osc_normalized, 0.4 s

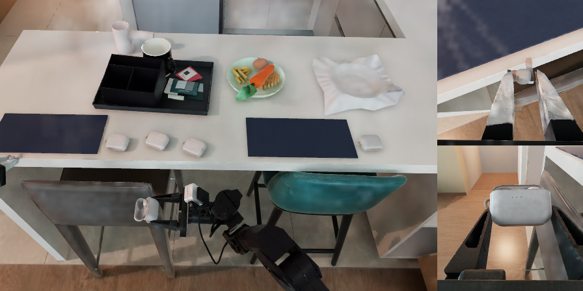R 367 176 -1, -8 99 9, 100 8 0, 59. L 468 571 35, 81 -24 -54, -29 -96 -1, 23. Camera 5 15 751, 61 2 -79, 6 -100 2

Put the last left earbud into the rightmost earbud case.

[0.000, 0.000, 0.000, 0.000, 0.000, 0.000, 0.62, -0.172, -0.281, 0.037, 0.051, 0.134, -0.275, 1.00]
